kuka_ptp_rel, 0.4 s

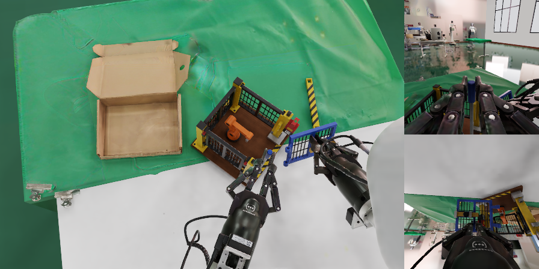R joints 31 48 -160 113 -50 -53 7, 382 -148 141, 83 15 -54, -17 99 2, 8. L joints 15 -7 95 -106 -141 38 58, 317 19 289, 86 -52 -1, -52 -86 1, 12. Camera 148 184 988, 33 -5 -94, -15 -99 0

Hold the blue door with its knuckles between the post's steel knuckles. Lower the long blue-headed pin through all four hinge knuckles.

R: PTP_REL {A1 -6.45, A2 -6.99, A3 1.15, A4 -16.17, A5 -31.88, A6 3.17, A7 21.28}
R: GRIP(0.0)
L: PTP_REL {A1 -0.07, A2 -0.42, A3 0.40, A4 0.09, A5 -0.63, A6 -0.22, A7 0.51}
L: GRIP(0.0)
